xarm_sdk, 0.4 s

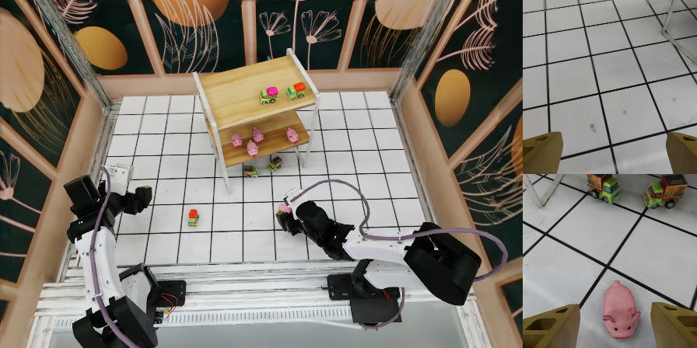R 227 -103 62, 70 42 -57, 52 -86 0, 46. L 265 339 166, 78 -20 -59, -24 -97 0, 67. Camera -178 -9 967, 51 -2 -86, -3 -100 0
right.set_servo_cartesian([227.5, -103.2, 62.2, 179.7, -55.2, 31.2])
right.set_gripper_position(419)
left.set_servo_cartesian([265.3, 339.1, 165.8, 179.7, -54.0, -13.6])
left.set_gripper_position(614)

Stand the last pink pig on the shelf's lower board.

right.set_servo_cartesian([227.5, -106.0, 59.2, 178.9, -55.3, 31.4])
right.set_gripper_position(413)
left.set_servo_cartesian([262.0, 332.9, 173.2, 178.0, -54.7, -13.8])
left.set_gripper_position(619)
